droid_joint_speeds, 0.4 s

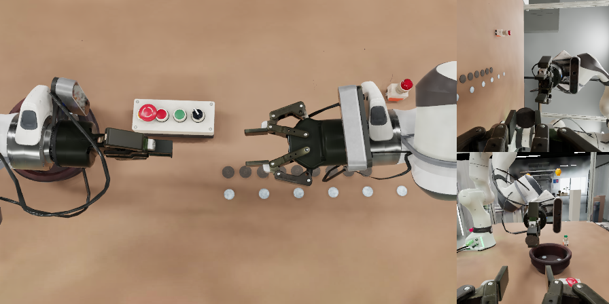R joints 16 2 -1 -145 95 104 -144, 392 -161 265, -6 99 -15, 100 5 -1, 50. L joints -19 14 -22 -131 -115 122 59, 389 -19 260, -1 -99 -12, 1 -12 99, 27. Camera 267 -113 892, 18 -2 -98, 2 -100 2

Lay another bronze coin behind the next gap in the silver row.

[0.06, 0.21, 0.12, 0.12, 0.29, -0.12, -0.14, 0.43, 0.00, 0.08, -0.01, 0.04, -0.04, -0.07, 0.07, 1.00]
